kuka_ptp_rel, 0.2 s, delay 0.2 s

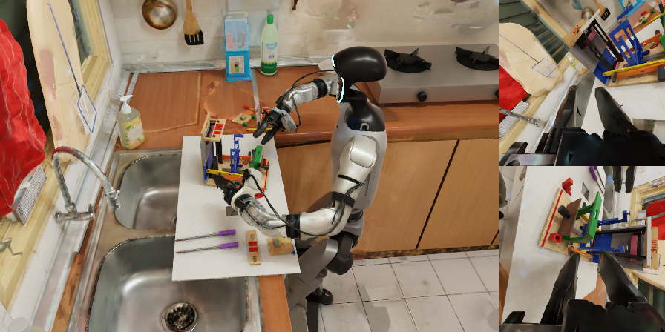R joints -30 -81 33 -31 5 2 33, 289 -83 104, 52 67 -53, 57 19 80, 28. L joints -21 48 -11 24 -15 -38 -39, 366 160 122, 68 -73 -6, -54 -44 -72, 23. Camera 143 1033 919, 12 -76 -64, -99 -16 0

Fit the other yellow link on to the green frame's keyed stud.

R: PTP_REL {A1 -1.26, A2 -0.19, A3 1.00, A4 0.94, A5 -2.33, A6 -1.49, A7 2.31}
R: GRIP(28.4)
L: PTP_REL {A1 2.94, A2 1.45, A3 1.36, A4 -4.11, A5 -3.32, A6 3.55, A7 1.05}
L: GRIP(23.2)
